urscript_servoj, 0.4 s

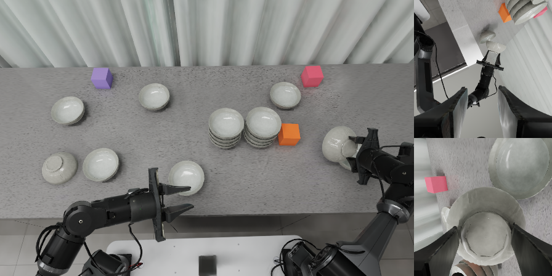R joints -46 73 -65 36 61 33, 294 -440 158, 66 -1 -75, -75 1 -66, 57. L joints -27 50 -56 -57 55 -95, 139 45 262, 25 -90 -36, 90 8 43, 33. Camera 0 5 850, 44 -2 -90, -3 -100 0
servoj([-0.7994, 1.2683, -1.1420, 0.6335, 1.0717, 0.5821]) # right
rq_move(109) # right
servoj([-0.4793, 0.8748, -0.9819, -0.9984, 0.9592, -1.6592]) # left
rq_move(171) # left

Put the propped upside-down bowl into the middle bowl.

servoj([-0.5326, 1.1766, -1.1583, 0.9026, 1.0698, 0.5728]) # right
rq_move(213) # right
servoj([-0.3475, 0.9740, -0.9807, -1.5509, 0.9714, -1.7771]) # left
rq_move(172) # left
